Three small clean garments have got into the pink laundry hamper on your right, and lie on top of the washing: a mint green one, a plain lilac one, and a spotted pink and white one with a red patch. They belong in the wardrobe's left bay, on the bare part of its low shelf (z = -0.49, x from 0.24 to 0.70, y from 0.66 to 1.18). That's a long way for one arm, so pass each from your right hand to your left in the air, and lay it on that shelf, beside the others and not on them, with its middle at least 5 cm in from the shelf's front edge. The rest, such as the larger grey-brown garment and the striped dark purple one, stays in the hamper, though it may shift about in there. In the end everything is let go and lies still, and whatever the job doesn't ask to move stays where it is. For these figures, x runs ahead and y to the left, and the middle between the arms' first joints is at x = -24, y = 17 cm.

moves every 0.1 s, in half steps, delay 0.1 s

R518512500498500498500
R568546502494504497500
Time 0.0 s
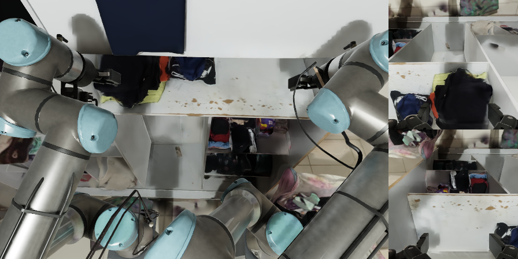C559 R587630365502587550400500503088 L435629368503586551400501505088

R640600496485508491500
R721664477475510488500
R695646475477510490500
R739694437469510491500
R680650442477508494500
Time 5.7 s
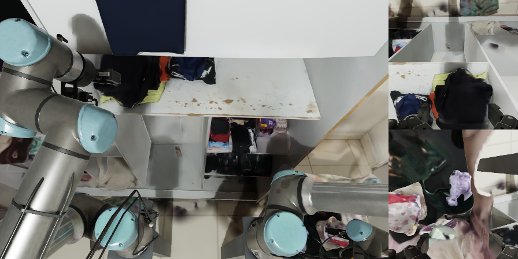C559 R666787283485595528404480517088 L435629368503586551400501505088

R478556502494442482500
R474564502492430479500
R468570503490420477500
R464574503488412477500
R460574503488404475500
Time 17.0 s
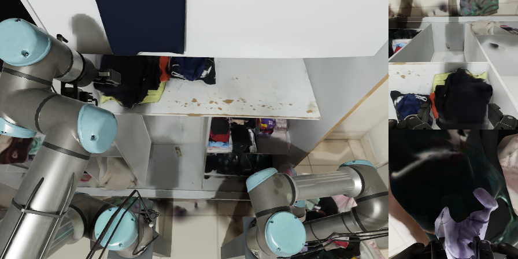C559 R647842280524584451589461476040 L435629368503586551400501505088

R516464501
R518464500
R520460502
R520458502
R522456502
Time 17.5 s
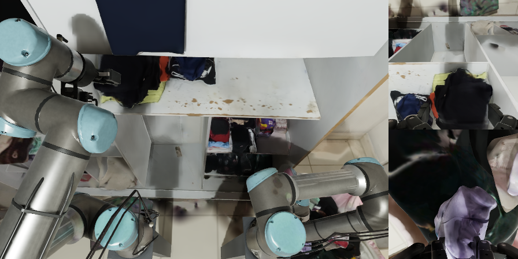C559 R649837280524584451589461476040 L435629368503586551400501505088

R516466503
R512476501
R508486501
R504492500
R502496500
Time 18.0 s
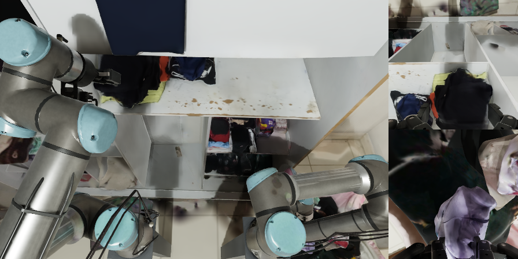C559 R651832280524584451589461476039 L435629368503586551400501505088

hold
hold
hold
hold
hold
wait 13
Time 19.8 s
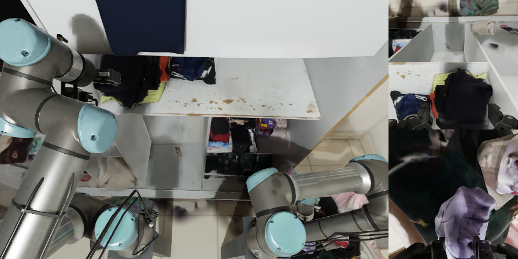C559 R652831280524584451589461476039 L435629368503586551400501505088

hold
hold
hold
hold
hold
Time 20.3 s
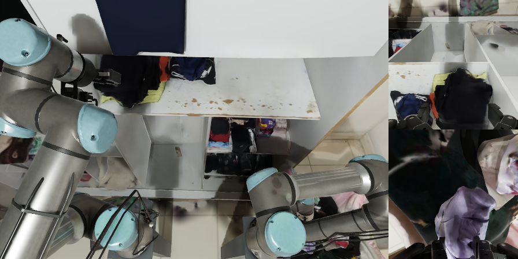C559 R652831280524584451589461476039 L435629368503586551400501505088

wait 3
R504498502
R513490507502500498490
R527478516506502495490
R547462528509506493490
R562442543513508489490
R579424555517512486490
R590404568521514482490
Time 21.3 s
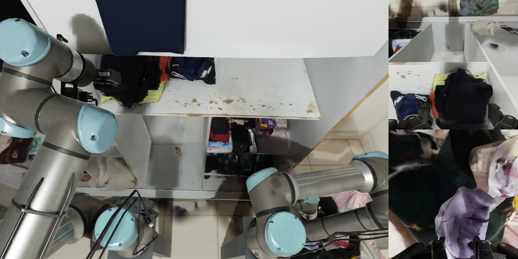C559 R656827283525585454587459473039 L435629368503586551400501505088

R599384580524516480490
R602362591528520477490
R601342602532522477490
R594322612536524477490
R583306619540526476490
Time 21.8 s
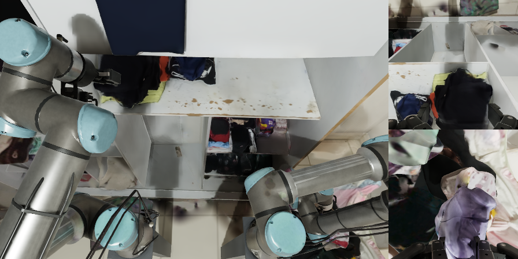C559 R671810295531587462579455460039 L435629368503586551400501505088

R569290624544526476490
R549276628546528478490
R531324600537520483490
R513318599537522485490
R495310601541522484490
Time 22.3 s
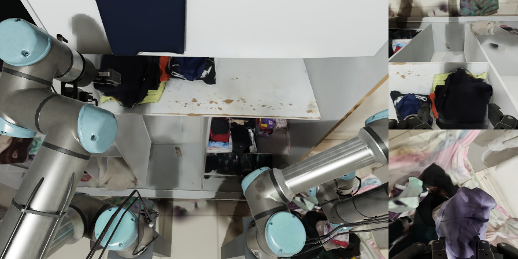C559 R681780312537590477568457440039 L435629368503586551400501505088

R477290606545526486490
R456274612551528485490
R457322586539522491490
R439322584541522492490
R421324579544522494490
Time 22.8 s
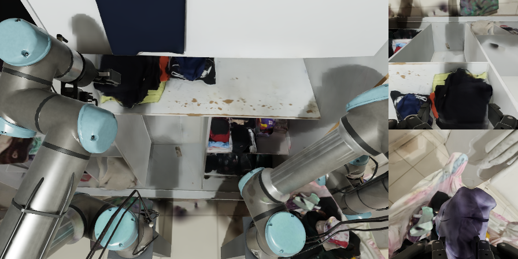C559 R679751327542591492556468424039 L435629368503586551400501505088

R399316579548524496490
R376312579552526497490
R358320573554526499490
R345332564554526501490
R338350554553524503490
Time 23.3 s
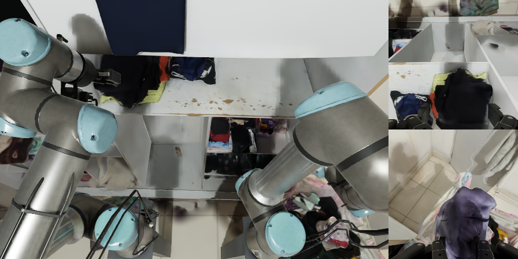C559 R664724339544589509545487412039 L435629368503586551400501505088

R335368545551524506490
R335386537549522508490
R338404530547520510490
R345422524543518510490
R355436517539516511490
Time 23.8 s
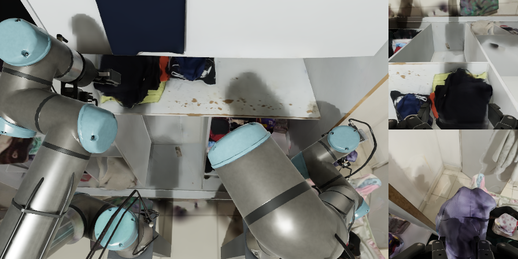C559 R640704346544586527534512407039 L435629368503586551400501505088

R367450514535514511490
R380462508531512511490
R396472507527510512490
R414480504523508510490
R432486504519506508490
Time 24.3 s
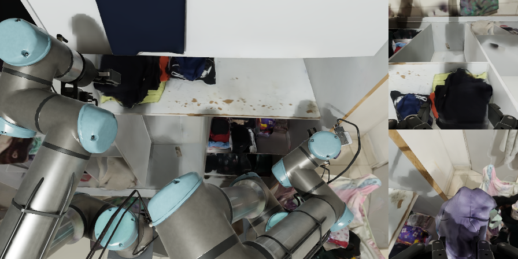C559 R621696348542582539526530408039 L435629368503586551400501505088

R450492502512504505490
R468496501508502503490
R480498500
R490500501
R494500501
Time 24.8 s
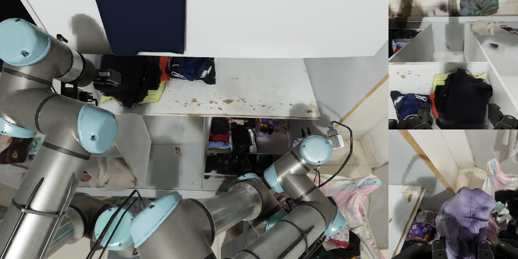C559 R614695348540581543523537410038 L435629368503586551400501505088

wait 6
R500498502
R501494512504500500490
R502486526508500501490
R504478544514500501490
R502468564520498502490
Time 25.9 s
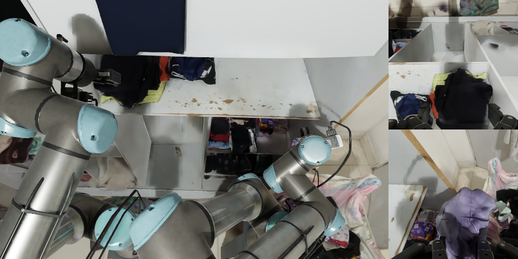C559 R613695349540580544523538410038 L435629368503586551400501505088

R499462584526498504490
R495456601533498505490
R486452618537496507490
R477448632543494508490
R466448643545492512490
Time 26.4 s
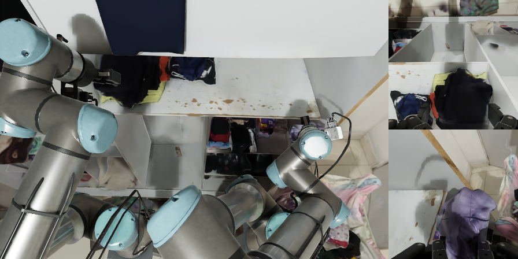C559 R613689362538574556523551417038 L435629368503586551400501505088

R453450653548490516490
R438454658550488520490
R422460659550486524490
R403466657551482528490
R389474650551480530490
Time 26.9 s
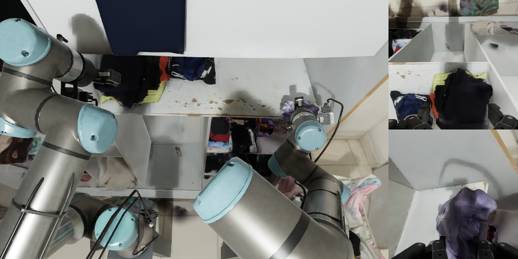C559 R605682385529560574521572434038 L435629368503586551400501505088

R374480640549478532490
R361490627545476534490
R349498612543474536490
R344506596539472537490
R340512578535472537490
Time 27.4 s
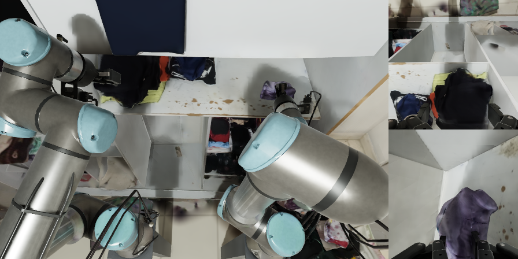C559 R587679406510543590514589456038 L435629368503586551400501505088

R341516562531472535490
R347520546527472534490
R356522533523474532490
R371524521519476528490
R389522512516478525490
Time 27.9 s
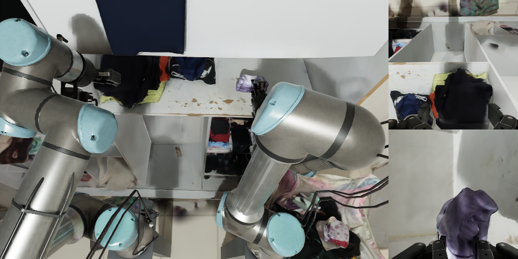C559 R564681415491528595502596472038 L435629368503586551400501505088

R410520506512482519490
R436514502509486513490
R460510500507492509490
R478506500505496506490
R488502501
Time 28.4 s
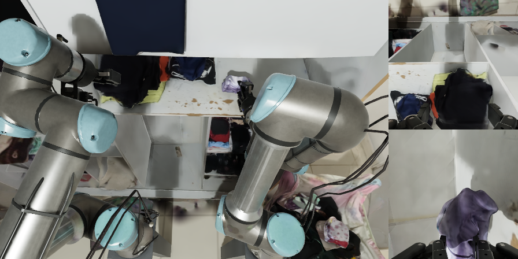C559 R551684416480521596495597478037 L435629368503586551400501505088

R496502500
R498500500
hold
hold
hold
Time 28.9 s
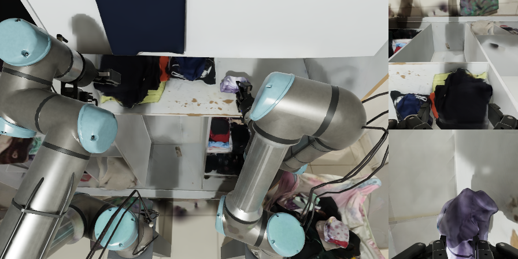C559 R550684416479520596494597479037 L435629368503586551400501505088

L513508507500506500500
L544532526502522504500
L591566548505546506500
L642606566509572511500
L689640570513594513500
L659618554513580511500
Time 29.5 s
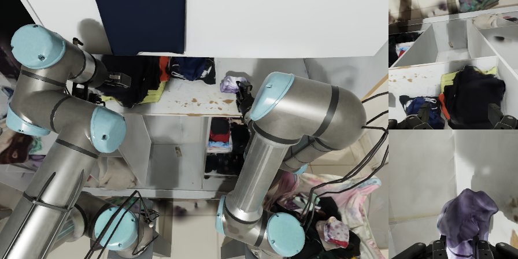C559 R550684416479520596494597478037 L441633372508586551401500516088

L678634539515590513500
L682642518519594512500
L687648502521598512500
L672640487523594512500
L635612480519576508500
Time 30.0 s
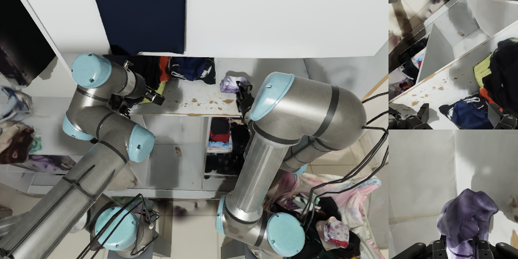C559 R550684416479520596494597478037 L471656379529582549423489563088

L591576480513552507500
L553546485508532503500
L527524492504516502500
L514512495502508500500
L506506497
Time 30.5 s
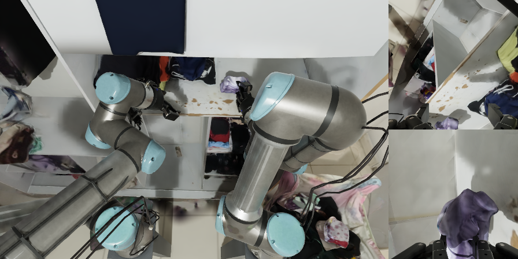C559 R550684416479520596494597478037 L484667377539580546443482580088

L504504500
hold
hold
hold
hold
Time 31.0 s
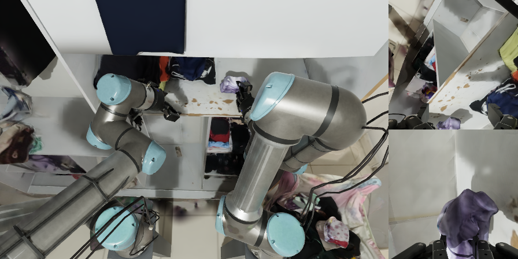C559 R550684416479520596494597479037 L485668377540580545444482581088

hold
hold
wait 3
R500500502500500500466
R500500502500500500470
R500500502500500500473
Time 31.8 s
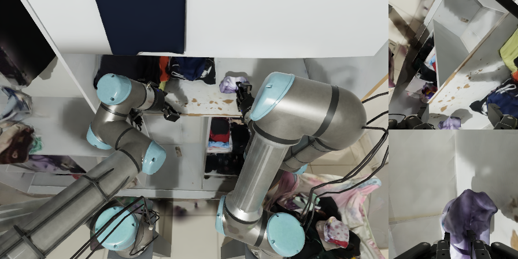C559 R550684416479520596494597479027 L485668377540580545444482581088

R500500502500500500478
R500500500500500500483
R500500500500500500487
R500500500500500500491
R500500500500500500492
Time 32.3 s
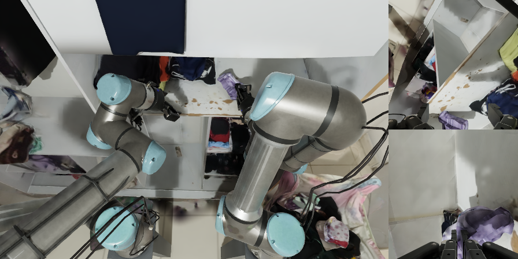C559 R550684416479520596494597479009 L485668377539580545444482581088

R500500500500500500492
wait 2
R500500498500498496492
R500498498503496490492
R500496498506492479492
R502494496511488467492
R501492494516482454492
R501490492521480442492
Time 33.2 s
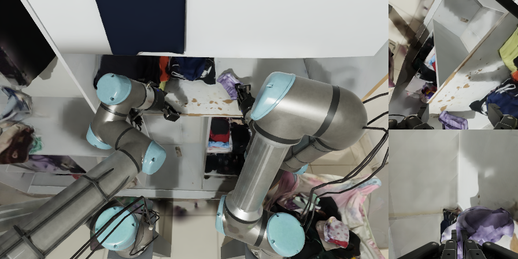C559 R550684416478519596502598481009 L485668377539580545444482581088

R501490490526476433492
R501490488530476427492
R501490486531474423492
R501490484533474423492
R501490484534476425492
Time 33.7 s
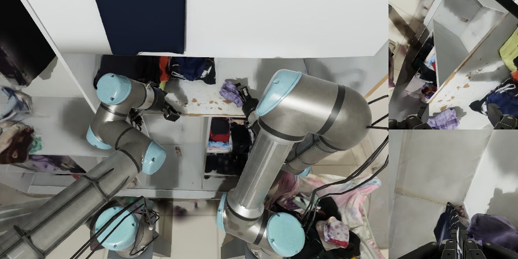C559 R550682415473516595533594494009 L485668377540580545444482581088

R499490484532478429492
R499492484530482435492
R499494486525486446492
R499496490519490460492
R499498494512492475492
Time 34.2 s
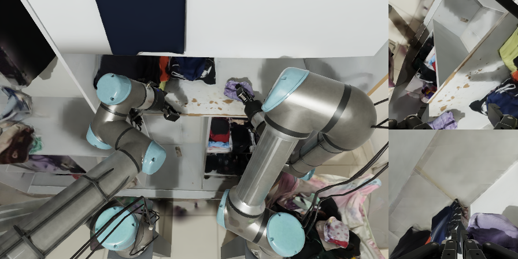C559 R550681412467511594564575513009 L485668377540580545444482581088

R500498496507496485492
R502500498503498494492
hold
hold
hold
